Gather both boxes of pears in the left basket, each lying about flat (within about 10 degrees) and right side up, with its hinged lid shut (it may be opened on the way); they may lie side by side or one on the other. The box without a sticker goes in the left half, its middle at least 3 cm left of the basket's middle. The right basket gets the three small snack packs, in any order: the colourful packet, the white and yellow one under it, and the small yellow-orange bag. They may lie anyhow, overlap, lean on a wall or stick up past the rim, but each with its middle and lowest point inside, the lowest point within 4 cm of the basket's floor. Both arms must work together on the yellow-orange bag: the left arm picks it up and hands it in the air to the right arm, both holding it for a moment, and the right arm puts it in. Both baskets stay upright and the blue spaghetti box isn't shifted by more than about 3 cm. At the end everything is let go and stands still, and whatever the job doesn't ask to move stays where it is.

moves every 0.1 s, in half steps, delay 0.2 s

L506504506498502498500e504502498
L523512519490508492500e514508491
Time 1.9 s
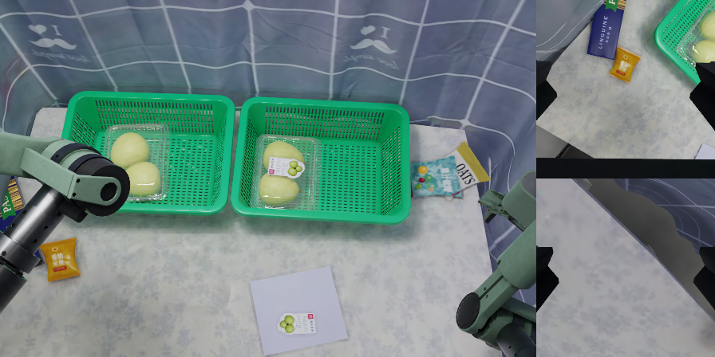C565 R610770347502600504569501427077e585747306 L385710343502596527579482558077e433681343

L545524532481514485500e523514487
L570540541475522477500e531520481
L592552540471526473500e537522476
L609560529467528469500e539524472
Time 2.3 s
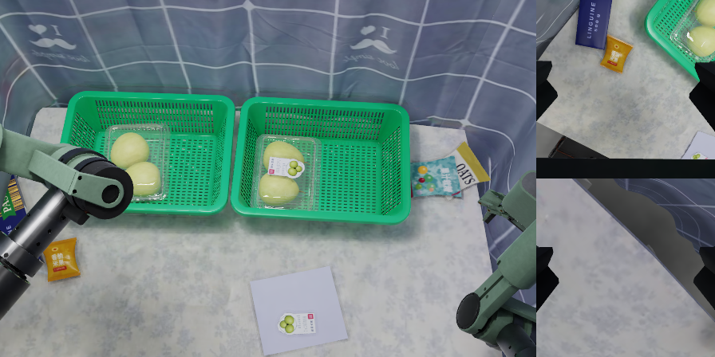C565 R610770347502600504569501427077e585747306 L391714348511598517581481555077e436684341

L611556515469526471500e535520474
L598546504473522475500e529516477
L562526497481514485500e517508487
L524508499494506494500e508502494
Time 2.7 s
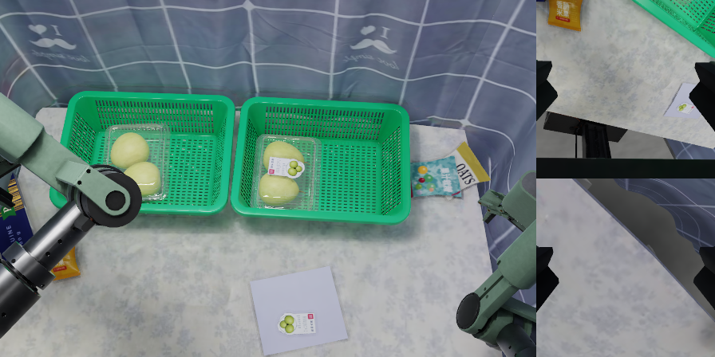C565 R610770347502600504569501427077e585747306 L413726354532594491586475545077e443688336

L506502500
hold
hold
hold
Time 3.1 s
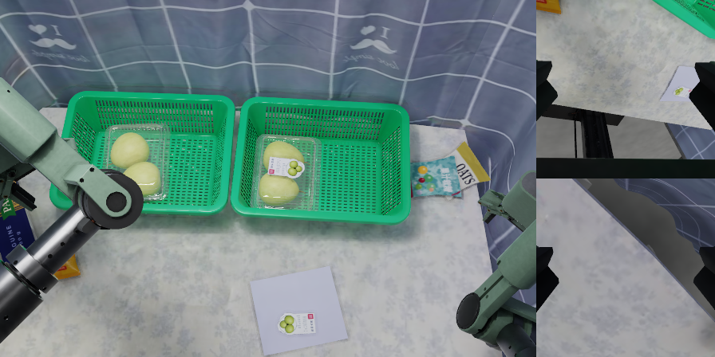C565 R610770347502600504569501427077e585747306 L418728353536592484586474543077e445689335

hold
L500502504502504500500e500502500
L493506516508510504500e498508500
L486514535514520507500e494516500
L480522551520532509500e490524500
L479524565527540513500e488532499
L483526577529548515500e486538497
